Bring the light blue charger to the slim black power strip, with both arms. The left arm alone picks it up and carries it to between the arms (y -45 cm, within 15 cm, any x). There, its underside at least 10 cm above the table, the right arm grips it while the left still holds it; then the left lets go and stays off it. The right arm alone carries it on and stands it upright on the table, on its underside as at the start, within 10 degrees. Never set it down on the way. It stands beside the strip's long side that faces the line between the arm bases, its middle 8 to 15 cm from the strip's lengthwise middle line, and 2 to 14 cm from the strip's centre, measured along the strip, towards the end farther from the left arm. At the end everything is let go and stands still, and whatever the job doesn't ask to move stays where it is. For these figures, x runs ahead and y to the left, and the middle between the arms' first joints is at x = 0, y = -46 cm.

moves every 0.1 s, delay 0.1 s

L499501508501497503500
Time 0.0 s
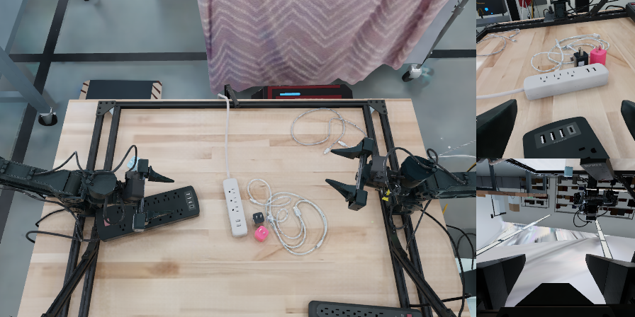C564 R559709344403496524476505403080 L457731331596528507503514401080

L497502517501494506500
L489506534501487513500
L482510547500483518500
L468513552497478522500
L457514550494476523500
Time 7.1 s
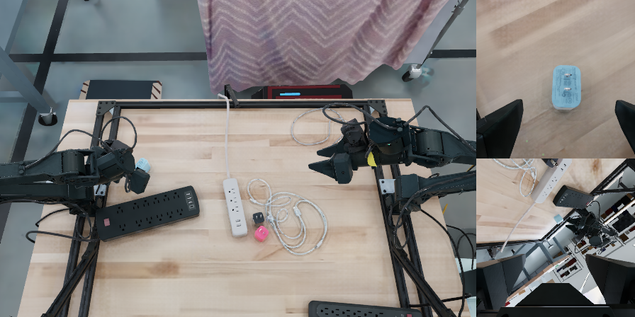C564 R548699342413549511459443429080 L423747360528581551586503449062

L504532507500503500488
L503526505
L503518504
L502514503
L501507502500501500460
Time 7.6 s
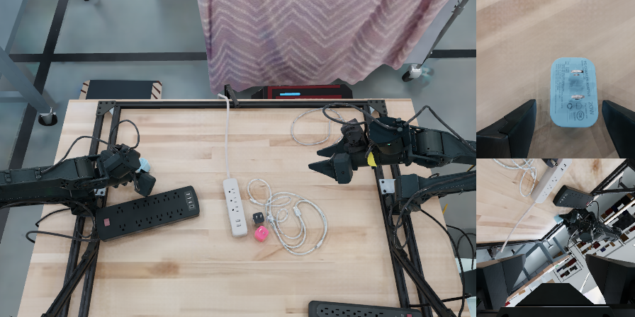C564 R548699342413549511459443429080 L426758363530580551585502447050

L500503500500500500460
L499501499500500500462
L500500500500500500473
L499500501500500500473
L499501500500500501473
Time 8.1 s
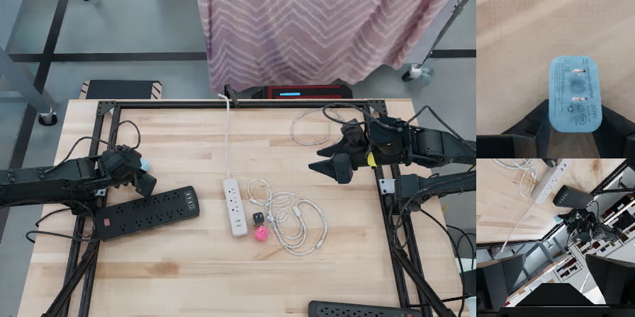C564 R548699342413549511459443429080 L425759363530581551584502447028

hold
hold
hold
hold
hold
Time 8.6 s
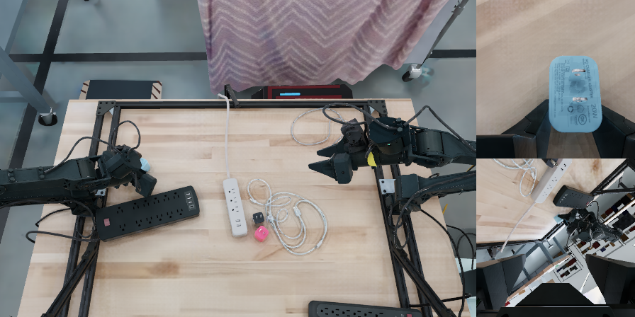C564 R548699342413549511459443429080 L425759363530581551584502446028

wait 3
R498499501498501498500 L501491500
R496499500495501497500 L502482500
R493498501489504495500 L513466498
R490497501484506493500 L523455496
R485498503477509489500 L541453493500502499490
R482498504473511487500 L552458491500504500490
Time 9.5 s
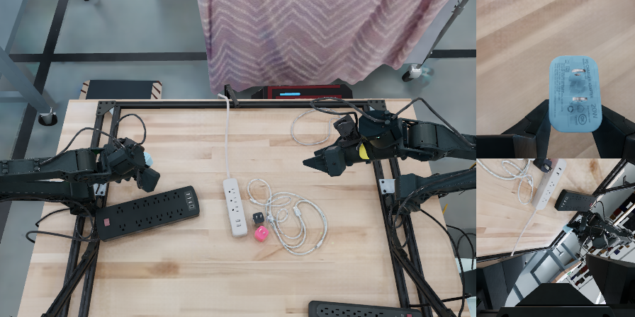C564 R543698343420560507446435447080 L434743361530581550584502446028

R481499505472514486500 L560466490500505500490
R480500505472515485500 L563471490500505500490
R480503506472517485500 L565478489500506500490
R480505507472518485500 L567481489500506499490
R481506509473519485500 L568484489500506500490
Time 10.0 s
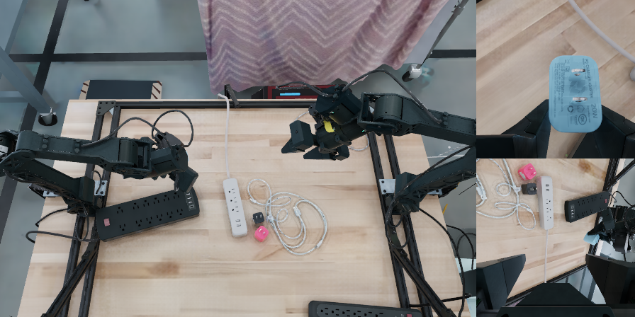C564 R533698346439579493421438499080 L466730356534582547578504437028

R481507509474519484500 L568485489500506500490
R482510509474519484500 L568488488500506500490
R482511509475520484500 L568490488500505500490
R483513510476521484500 L564492489500505500490
R484515510477521483500 L560494490500504500490
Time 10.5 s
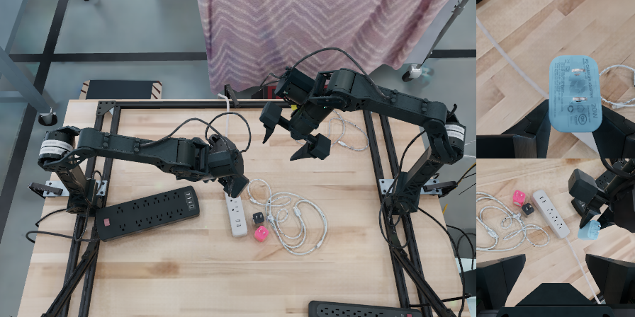C564 R523703351457587475417473549080 L500726350538582544572504431028

R485518507480519485500 L542496493
R485521504483516487500 L527497496
R488520500490510492500 L512499498
R492517497496505496500 L504499499
R495512495
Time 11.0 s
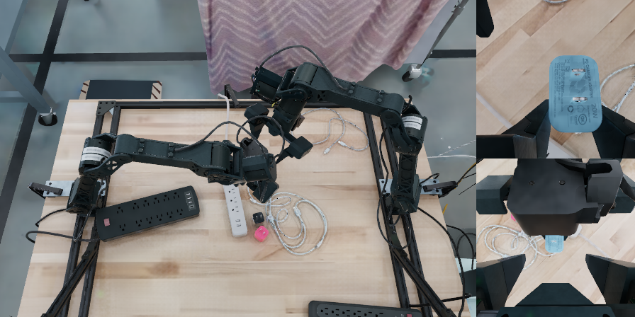C564 R517712352466587464429501570080 L513725348538582543570504429028

R496511495
R498506498
R499502500
hold
hold
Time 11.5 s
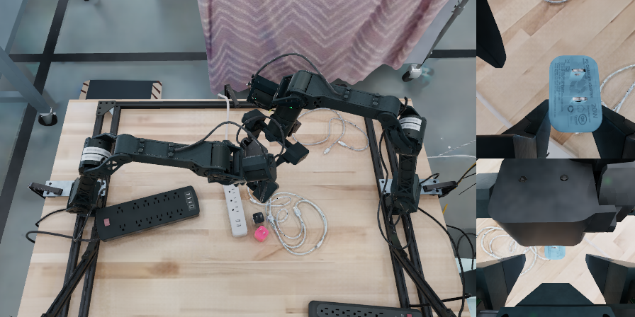C564 R516715351466587464429502570080 L513725348538582543570504429028

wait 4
R498505498499500500487
R497510495499500500487
R496513494500500500478
R495512494500499500486
R498507497500499500460
R500503498500500500460
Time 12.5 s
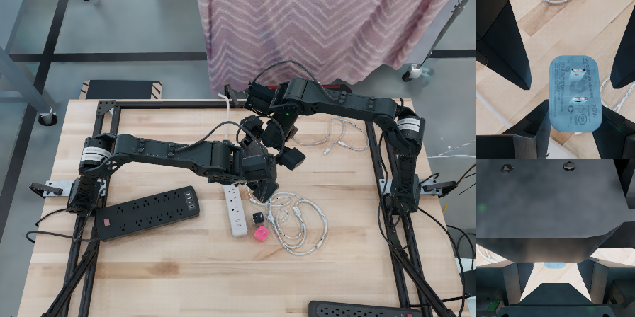C564 R514720349467587463428502570043 L513725348538582543570504429028

R500500500500500500460
R500499500500500500472
R500499500500500500472
R500500500500500500472
hold
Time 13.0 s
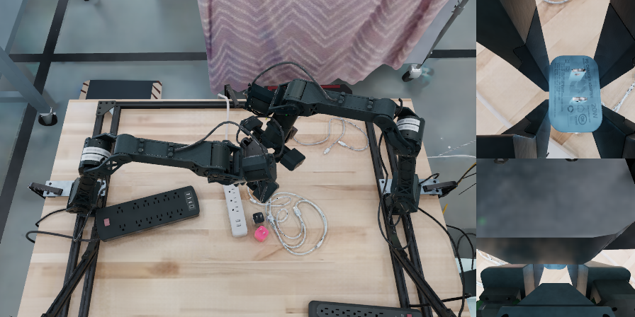C564 R514720349467587463428502570028 L513725348538582543570504429028

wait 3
L500500501500500500533
L500501500500501500533
L500500500500501500528
L500500499500500500508
hold
hold
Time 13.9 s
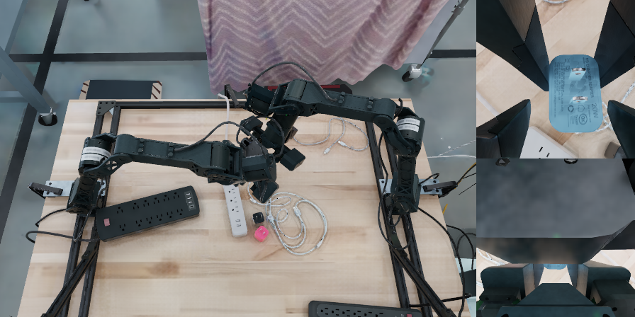C564 R514720349467587463428502570028 L513725348538582543570504429059

hold
L496496497
L492492492
R509500500 L484483483
R517500501 L478476477
R532500488500495500490 L474472475
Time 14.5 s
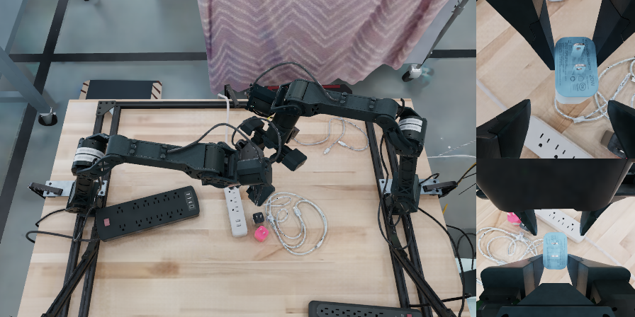C564 R518720349467587463429503570028 L508719342538582543570504429059

R544501475500490500490 L474473475
R552502462500482500490 L481479481
R553503456500477501490 L487486487
R553504453500472501490 L494494495
R554506452500470500490 L498498499
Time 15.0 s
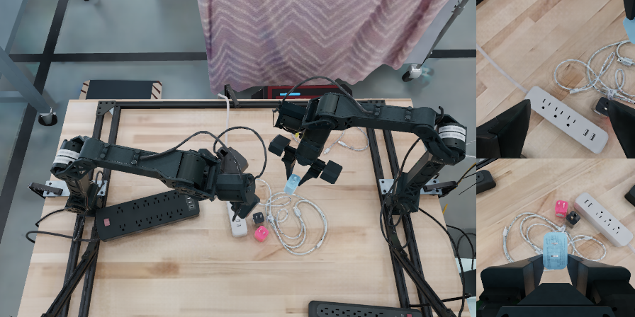C564 R542720331479587454410502544028 L499710334539582543570505429059

R552507452500468500490
R553509452499468500490
R552511453499468500490
R552514454500468500490
R551517455500469501490
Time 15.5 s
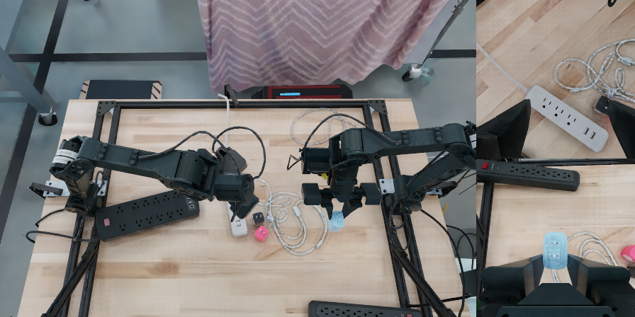C564 R570725307507586449401502489028 L499710334539582543570504429059

R551521456500471500490
R548529459500475500490
R545535462500478500490
R534541471500487500490
R524544480500494500490
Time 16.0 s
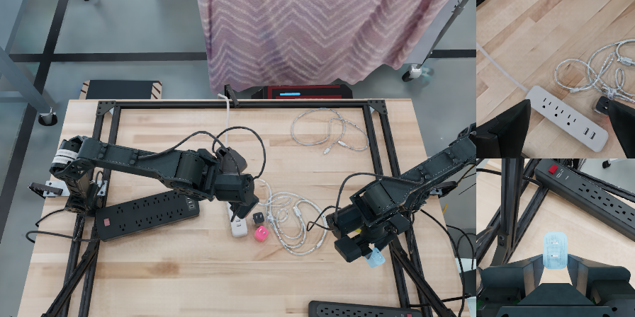C564 R593740288526586457413501450028 L499710334539582543570504429059

R511535490
R505525496
R500511499
R501504500
hold
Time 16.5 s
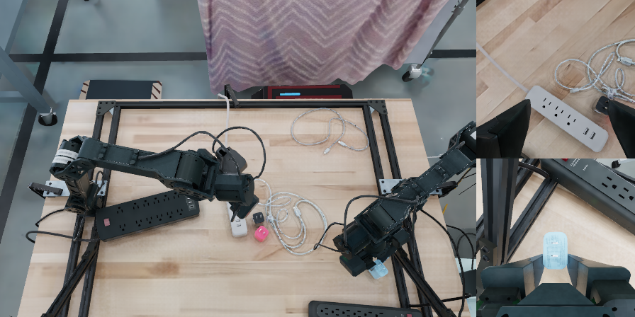C564 R596751286526586457414501449028 L499710334539582543570504429059

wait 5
R500503500500500500506
R500507500
R500510500
R499511499
R500511500
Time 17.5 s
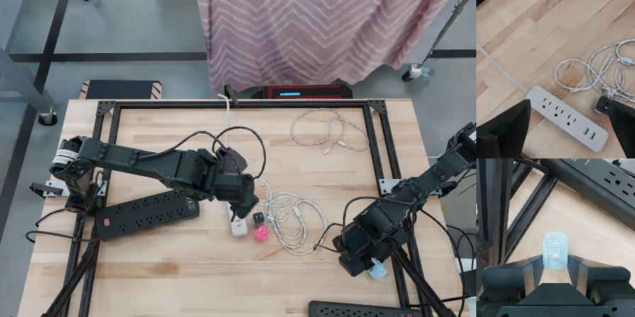C564 R596754286526586457414501449028 L499710334539582543570504429059

R500510500
R501506501500500500526
R501503501501500500526
R501501500501500500518
hold
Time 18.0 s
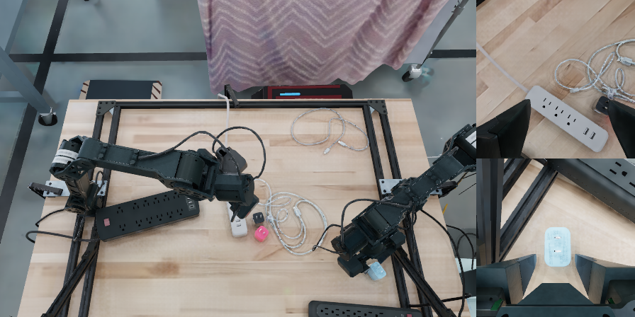C564 R597756286526586457414501450053 L499710334539582543570504429059

hold
hold
hold
R498494503
R497488505
R494474508
